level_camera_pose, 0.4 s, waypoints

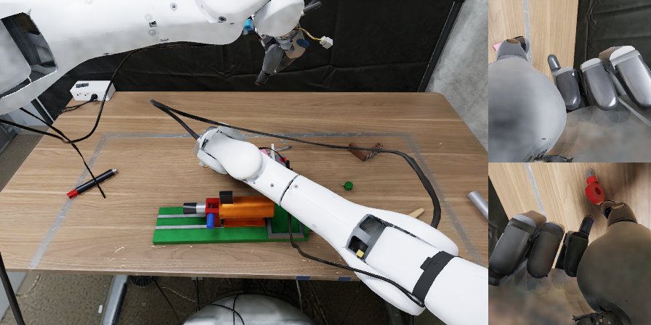R -73 606 532, 48 85 23, 42 1 -91, 20, tips -54 -150 226, -52 -176 224, -27 -140 130, -8 -146 121, 9 -152 116. L 36 344 575, -59 76 28, 46 2 89, 32, tips -61 151 218, -61 192 218, -28 152 127, -8 158 118, 9 162 111. Camera 642, -1 74 67, 100 2 0
R482652383548585523542501409020t500500500i500500500m500500500r500500500l500500500 L509586394441576528546502589032t500500500i500500500m500500500r500500500l500500500

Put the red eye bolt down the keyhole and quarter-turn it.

R486656384549584522540500409022 L509586394441576528546502589034i500499500
